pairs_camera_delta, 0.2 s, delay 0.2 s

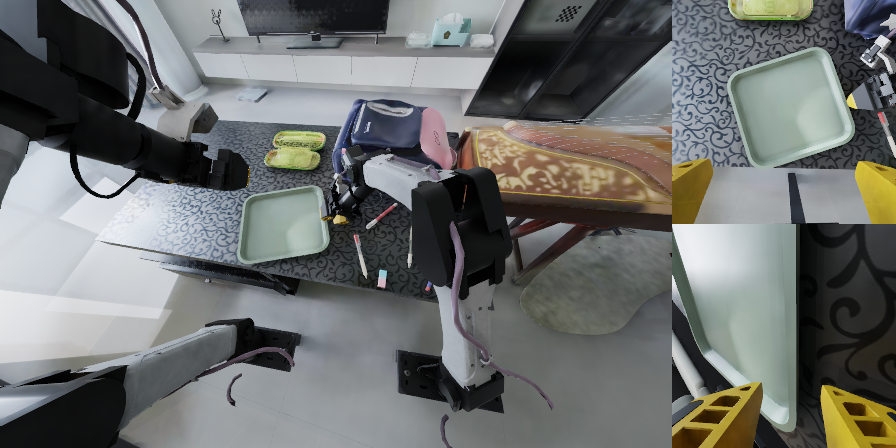R -17 -17 596, -56 50 66, 81 20 54, 38. L -224 -90 354, 15 3 99, 98 11 -15, 94. Camera 551, -7 -50 -87

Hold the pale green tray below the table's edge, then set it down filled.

R: position x=-18 y=+7 z=+11 rotation rx=+0.3 ry=-0.2 rz=+0.1 grip=-1 | L: position x=+0 y=+0 z=+0
